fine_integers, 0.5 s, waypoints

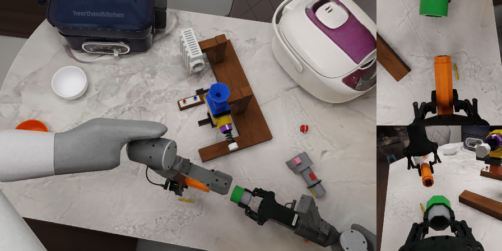R 264 -115 118, 28 94 -18, 95 -30 -12, 33. L 287 54 131, -5 -27 -96, -99 16 0, 26. Camera 178 29 949, 30 5 -95, 16 -99 0
26375,-11514,11803,-16095,-10610,-12301,3288,28676,5444,13110,18944,-22157,2609,2582

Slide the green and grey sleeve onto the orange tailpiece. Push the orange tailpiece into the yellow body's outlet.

26935,-6107,12667,-13047,-11374,-13270,0,28824,5387,13261,18943,-22195,2665,0
